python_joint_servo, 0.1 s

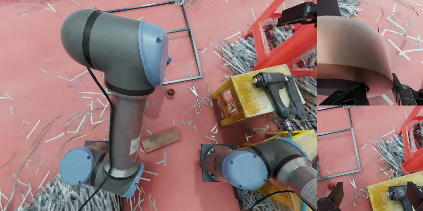R joints -73 -55 -112 -76 82 14, 378 -330 605, 47 0 -88, 1 -100 0, 87. L joints -104 -136 -110 -79 118 -162, 319 181 77, -58 64 -51, 74 67 0, 36. Camera 77 5 945, 23 1 -97, 3 -100 0
right.servo_j([-1.273, -0.957, -1.952, -1.327, 1.437, 0.240])
right.gripper.move(0.087)
left.servo_j([-1.819, -2.367, -1.925, -1.380, 2.064, -2.834])
left.gripper.move(0.036)

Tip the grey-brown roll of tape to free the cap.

left.servo_j([-1.845, -2.491, -1.775, -1.609, 2.088, -2.942])
left.gripper.move(0.000)
